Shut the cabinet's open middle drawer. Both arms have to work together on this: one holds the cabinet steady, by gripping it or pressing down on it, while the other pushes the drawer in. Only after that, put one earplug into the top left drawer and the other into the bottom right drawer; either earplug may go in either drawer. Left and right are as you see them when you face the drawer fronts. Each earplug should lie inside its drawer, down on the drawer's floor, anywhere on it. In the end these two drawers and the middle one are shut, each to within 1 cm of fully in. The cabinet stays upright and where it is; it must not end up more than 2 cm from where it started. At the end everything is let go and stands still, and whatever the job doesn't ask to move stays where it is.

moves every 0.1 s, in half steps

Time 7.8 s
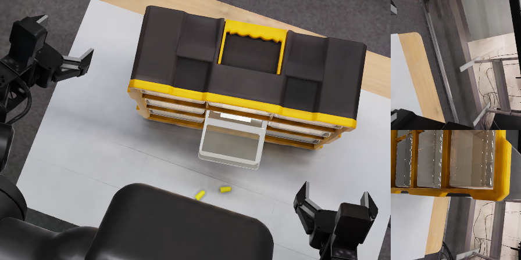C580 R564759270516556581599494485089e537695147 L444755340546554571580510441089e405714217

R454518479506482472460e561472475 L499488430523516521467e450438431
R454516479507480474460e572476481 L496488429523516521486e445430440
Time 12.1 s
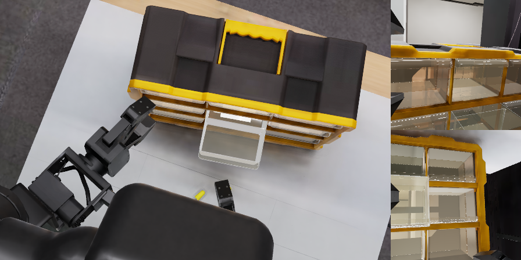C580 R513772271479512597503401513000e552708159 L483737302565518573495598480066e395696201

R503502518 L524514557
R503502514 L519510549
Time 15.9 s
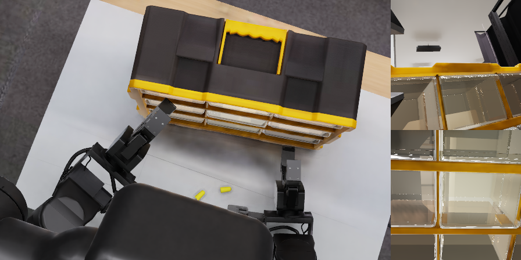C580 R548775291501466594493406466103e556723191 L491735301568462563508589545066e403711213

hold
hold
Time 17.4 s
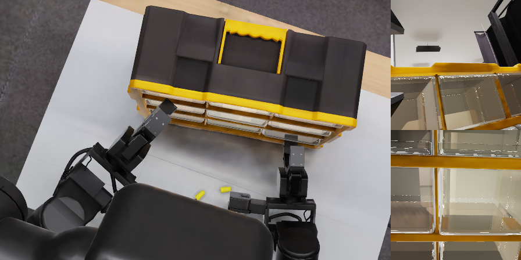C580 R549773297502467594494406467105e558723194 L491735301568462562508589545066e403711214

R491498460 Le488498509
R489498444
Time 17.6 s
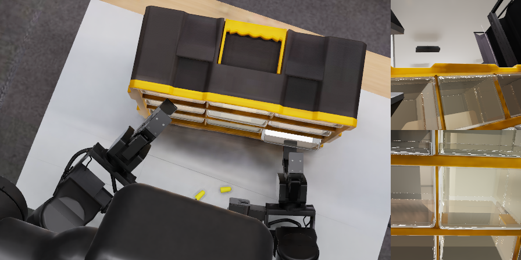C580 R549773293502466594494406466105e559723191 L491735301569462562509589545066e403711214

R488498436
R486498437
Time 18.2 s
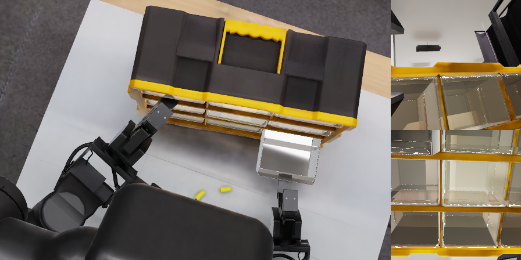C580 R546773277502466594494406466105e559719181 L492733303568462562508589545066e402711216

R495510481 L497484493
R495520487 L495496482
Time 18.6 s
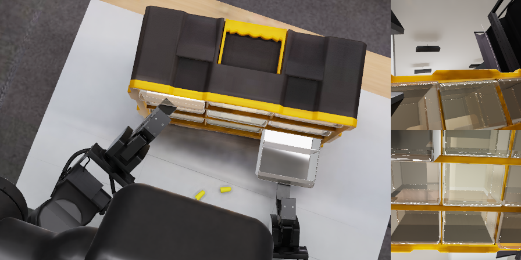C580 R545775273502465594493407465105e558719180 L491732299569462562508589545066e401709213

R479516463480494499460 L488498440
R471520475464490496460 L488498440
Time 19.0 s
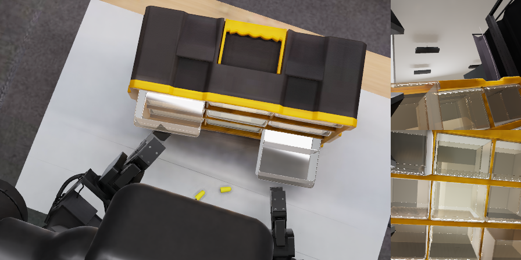C580 R540778269495488599491401487058e563714171 L488732287569462562508589545066e399704206

R467510476464490495468 L492498456
R466510479464490496481 L495498470
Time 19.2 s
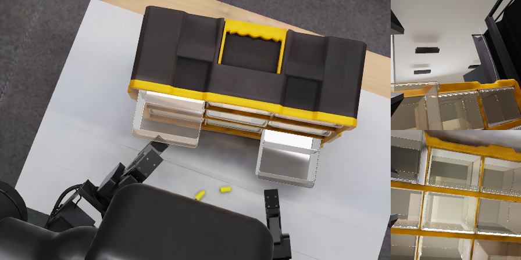C580 R537780267491502600489401501037e566710167 L488733283569462562508589545066e399702204

R467510481464490496493 L497508482
R467510481464488495500 L498520488
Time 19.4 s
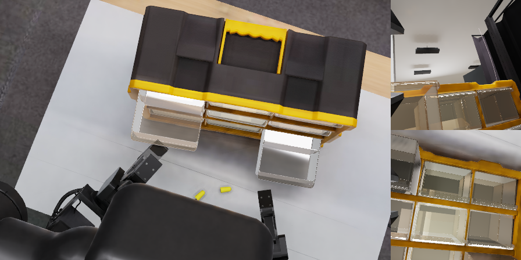C580 R534781266488515598487402514033e570707165 L487734281568462562508589545066e399701203

R469508480464488495500 L496520474
R469508482464490496500 L492510458
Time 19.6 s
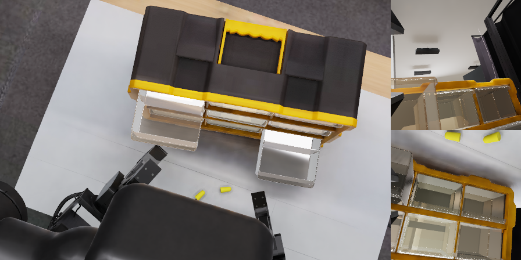C580 R532782265485526595484404524033e573705164 L487735280568462562508589545066e400702203

R466508485464490496500 L484516470484500508466e468470495
R467510487464490495500 L477526491470500518466e448458505
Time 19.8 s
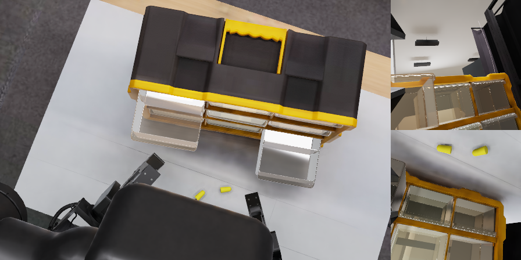C580 R529784263482543589481410539033e576703164 L485738277570470565504592538047e396698202

R468508489464488496500 L474522499467504521477
R467506493464488496500 L474522499467504521494
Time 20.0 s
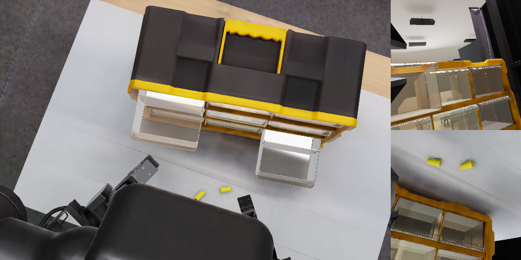C580 R525786261479555581478417551033e578702164 L483741277572485567497597526033e391693203

R472506500466490494500e506504510 L472520500469502520500
R469506503466490496500 L472522500469502518500
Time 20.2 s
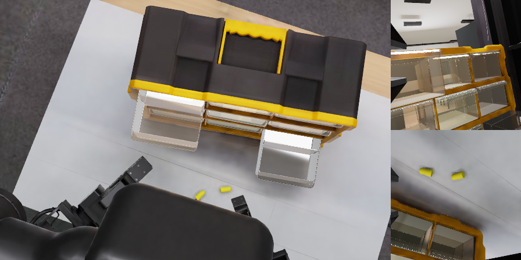C580 R522787261478567571473426561033e579703166 L480744277573498568489598514033e386688204

R472506506466490496500 L472522500467502519500
R472504511468490495500 L472522500467502521500
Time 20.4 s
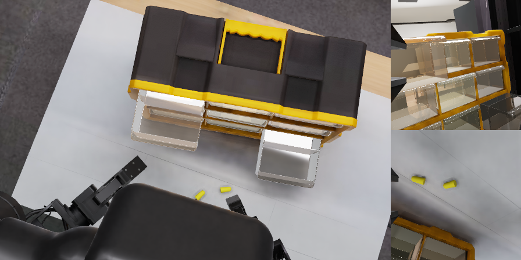C580 R520789260477576561469435570033e579705168 L477747278573513567482598501033e382684206

R471504513466490496500 L474520499469504520500
R470504516466490496500 L475520501469504518500
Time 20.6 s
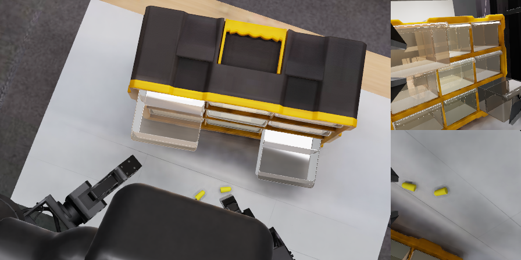C580 R517790261477584548466446577033e578708172 L474750278572526564474596490033e378680209

R472504521468490495500 L475520501469502518500
R471506520468488495500 L475520501469502520500
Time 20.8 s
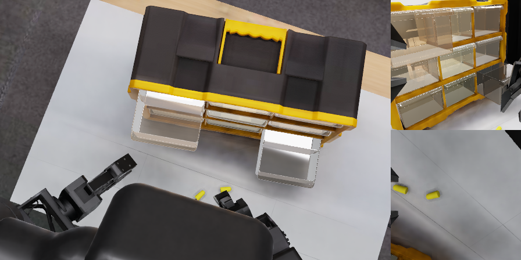C580 R515790261477589539463455581033e577711176 L472752278571536561469593481033e375677212

R474508521468488495500 L475520501469502520500
R474508523468490495500 L475518503469502518500
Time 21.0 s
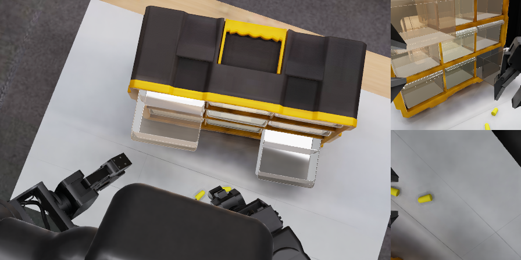C580 R512792263477595522457470585033e574715183 L468755278567552554460586467033e372674216

R484504519481496496500 L485510501483502511500
R485504516484496498500 L488506502486504509500
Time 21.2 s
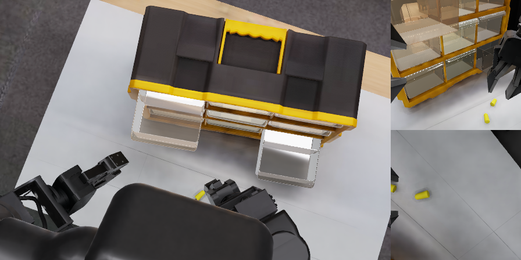C580 R510792264478596516456476586033e571718188 L467756278565558550456582462033e371672219

R484508504477494496500 L484514498479502512500
R484504515481494496500 L486510503483502511500
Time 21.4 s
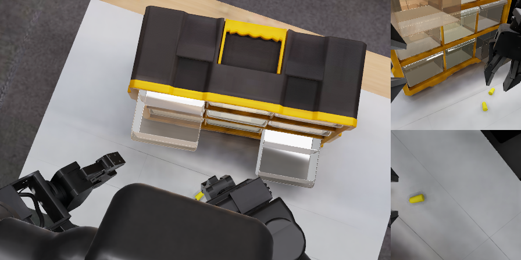C580 R509793265479598507454484587033e569720192 L465758278562564545452577457033e369671221

R489504511489496498500 L494506500490502506500
R490504508489496500500
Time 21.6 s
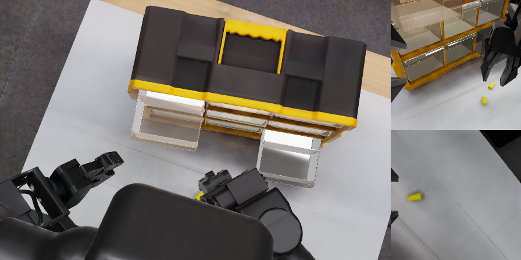C580 R508793265480598503452488587033e567721195 L464758279561566543451575455033e369671222

R489504504487494499500
R490504508486496497500
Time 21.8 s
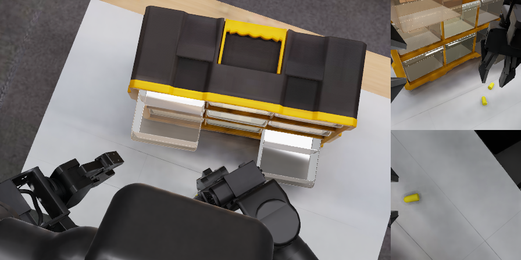C580 R507794266481598497451493587033e566722198 L464758279561566543451574455033e369671223

R488504507486496497500
R488504507487496499500
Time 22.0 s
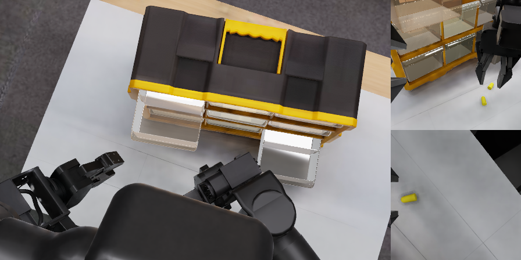C580 R506794266482598492450498586033e564723202 L464758279561566543451574455033e369671223

R491502505491496499500
R497502503
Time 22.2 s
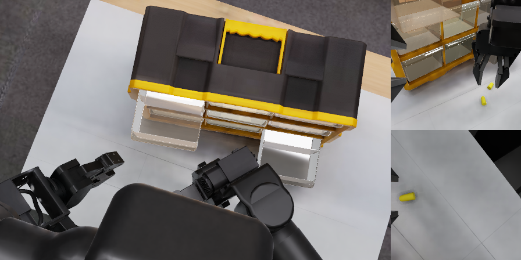C580 R505794267482598489449500586033e563723204 L464758278561566543451574455033e369671223

hold
hold
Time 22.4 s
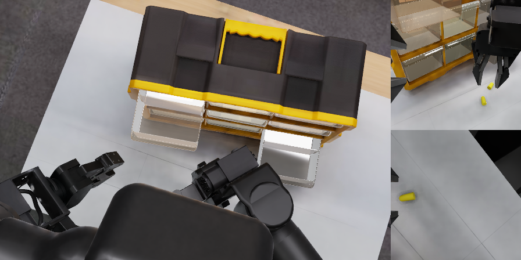C580 R505794267482598489449500586033e563723204 L464758278561566543451574455033e369671223

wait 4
R495526498
R490552495
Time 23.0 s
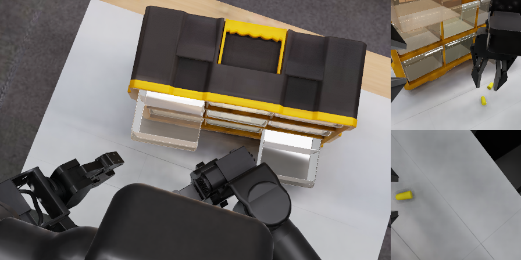C580 R504798267482598489449500586033e562724204 L464758278561566543451574455033e369671223

R488562492
R488562492
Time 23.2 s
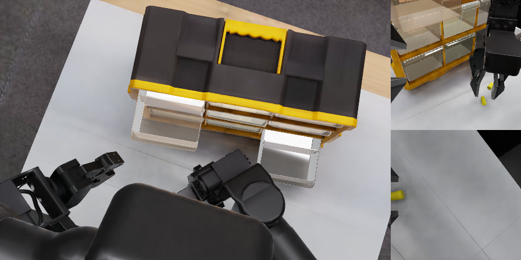C580 R503804266482598489449500586033e560724205 L464758278561566543451574455033e369671223

R492548495
R496532495
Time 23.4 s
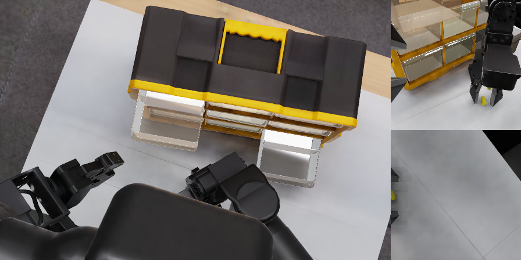C580 R502809265482598489448500586033e559724206 L464758278561566543451574455033e369671223

R498516501502500499474
R500506500502500499475e510498509
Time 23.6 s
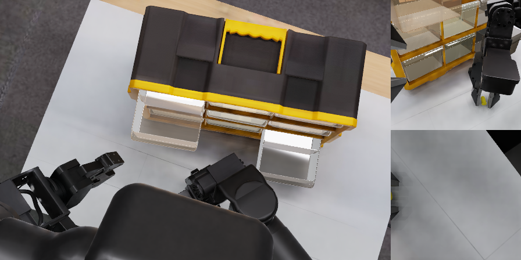C580 R501810265482598489449500586016e559724207 L464758278561566543451574455033e369671223

R500502500500500500484e512498508
R505502502
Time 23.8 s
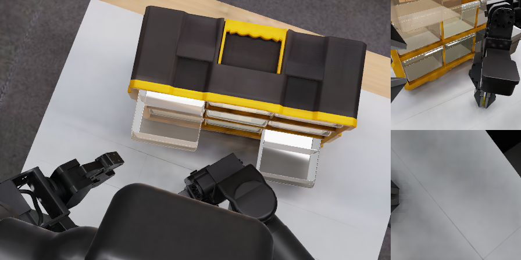C580 R501810265482598489448500586006e560724208 L464758278561566543451574455033e369671223

R504502500
hold
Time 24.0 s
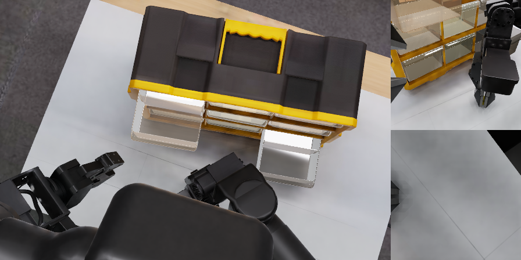C580 R501810265482598489448500586005e560724208 L464758278561566543451574455033e369671223

R504484500
R508466503
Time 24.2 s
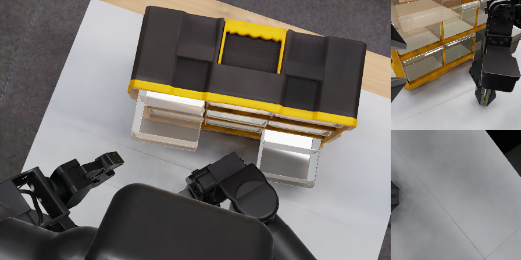C580 R502808266483598489448500585005e561724207 L464758278561566543451574455033e369671223

R511438506
R513420506
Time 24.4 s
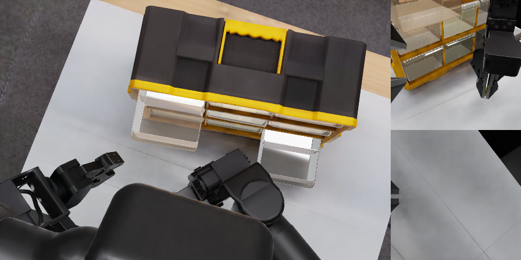C580 R504801266483598489448501585005e563724206 L464758278561566543451574455033e369671223

R506450504
R498486501
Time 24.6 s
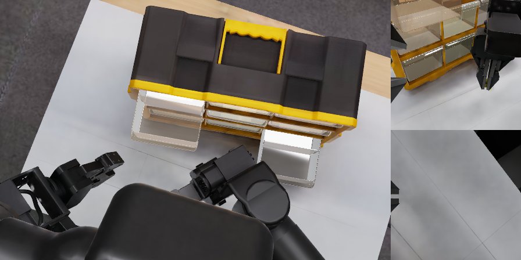C580 R504797267482598490448500586005e564723206 L464758278561567543451574455033e369671223

R500502494
R499500496
R499500496
R499500496
R499500496
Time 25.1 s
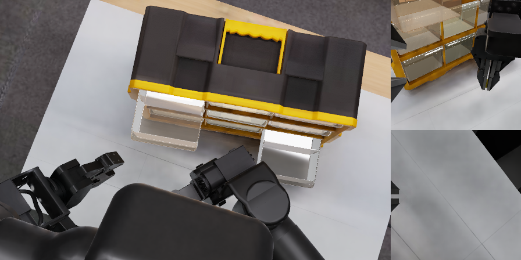C580 R504797267482598489448500586005e564723206 L464758278561567543451574455033e369671223

hold
R523482498506488498500 L520518497489490498500
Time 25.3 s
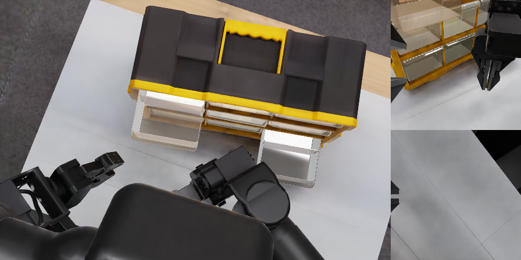C580 R505796267482598489447500585005e565723205 L465759278561568542451573453033e369673222

R547464499513476495500 L540534491475482497500
R542470503511480496500 L538524498483486496500
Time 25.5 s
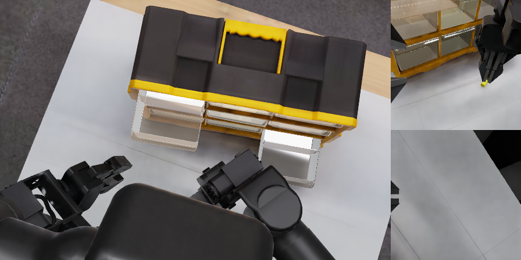C580 R510793266485598492440497580005e570721204 L469763277559571540455569443033e372678220

R541466508511480496500 L539522502483486496500
R550456507513474495500 L545534495474482495500
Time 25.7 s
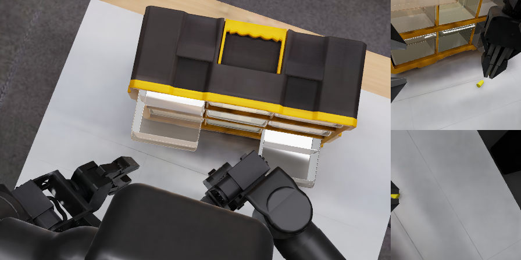C580 R514789266487599494434496575005e575719204 L472766276557573537459564435033e375683218

R541468508511480496500 L538522498485486493500
R542468510513480495500 L539524500485486495500
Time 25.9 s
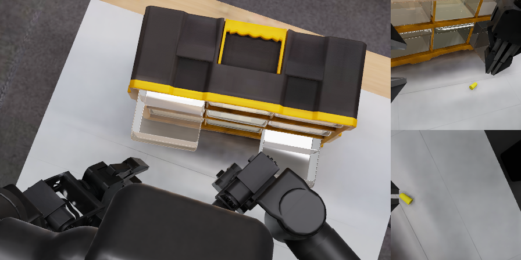C580 R518786266489599497428494570005e580717204 L476768275557575535464561429033e380689215

R550458507515474494500 L545536495475482497500
R540468508511482496500 L538524498483486494500
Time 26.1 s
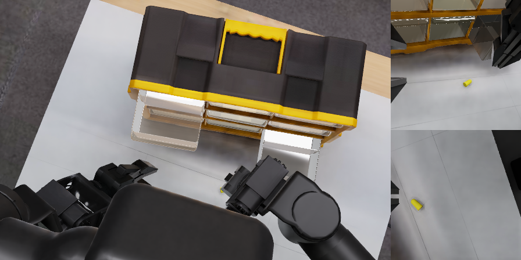C580 R523783266490600500423493563005e585714203 L480772274556577532469555422033e385694213

R542470514513480495500 L540524499483484494500
R553466516515470494500 L549538494473480496500
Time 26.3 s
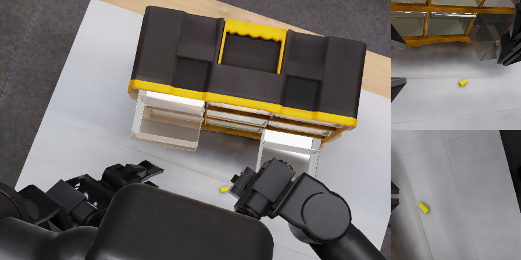C580 R525781266491600503419491558005e587712203 L482774274555578530473551418033e388697212

R566470528517468494500 L562540493469476492500
R565476535519468493500 L561542496470476494500
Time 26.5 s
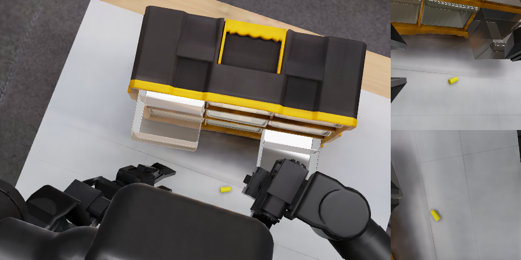C580 R533777268493599508411490545005e594707205 L490780272554581524483538409033e398704209

R562490545518468491500 L560542494470478494500
R561500552518468491500 L561540496472478494500
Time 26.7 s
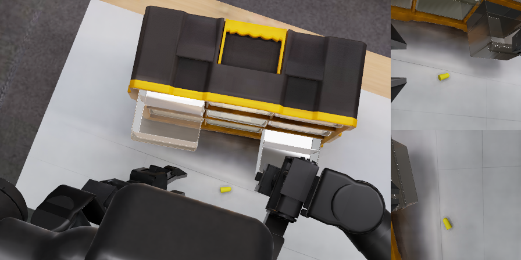C580 R539777273494599514406489533005e598704207 L496785271554582519491528404033e405709208

R540502536510482494500 L536524499483486496500
R536506533509486495500 L532520499486488497500e522522519
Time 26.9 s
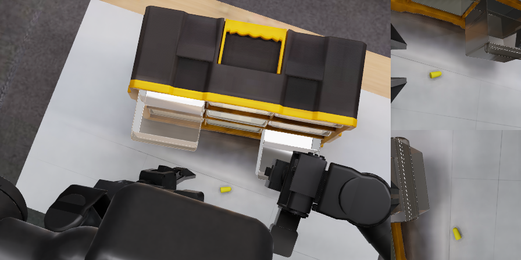C580 R542777275495599516405491528005e599702208 L499786271554582517495523403033e410711207

R533510537511480496500 L533526498481486496500e523526527
R540508538510482494500 L539522500485490495500
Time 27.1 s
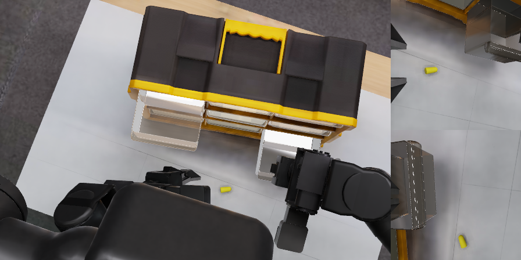C580 R546779279495598520402491519005e601701210 L502790269554583513502514401033e412714210

R525504525506488498500 L525514503490492497500
R513500512 L520512501491492499500
